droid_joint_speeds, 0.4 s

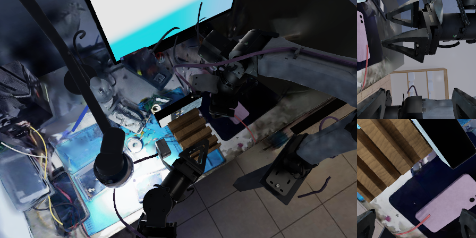R joints 2 90 67 -63 -8 -31, 287 -276 126, 8 14 -99, 55 -83 -8, 80. L joints -51 112 46 64 34 -84, 231 -131 179, 8 -100 -2, -8 -3 100, 63. Camera 184 12 762, 23 -26 -94, -75 -66 0

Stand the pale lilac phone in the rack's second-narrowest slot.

[-0.24, -0.03, -0.24, 0.16, 0.11, 0.46, 0.10, -0.01, 0.01, -0.01, 0.02, -0.01, 0.01, 0.29]
